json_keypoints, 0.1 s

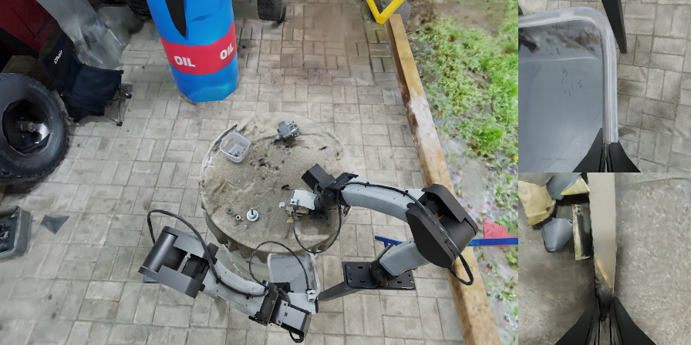R 195 -124 13, 8 13 -99, 98 -20 5, 11. L -66 -37 -13, 23 -38 -89, -97 -11 -21, 2. Camera -136 48 891, 48 2 -88, 3 -100 -1
{"right": {"points": [186.2, -139.7, 132.1, 180.1, -121.2, 12.7, 210.4, -127.5, 14.2]}, "left": {"points": [-94.3, 9.0, 93.9, -77.0, -37.8, -15.8, -55.4, -35.4, -11.1]}}

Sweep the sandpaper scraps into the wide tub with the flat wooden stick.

{"right": {"points": [158.5, -135.4, 127.0, 149.3, -121.8, 7.7, 169.2, -123.9, 7.6]}, "left": {"points": [-94.3, 9.0, 93.9, -75.9, -37.6, -15.6, -56.5, -35.5, -11.4]}}
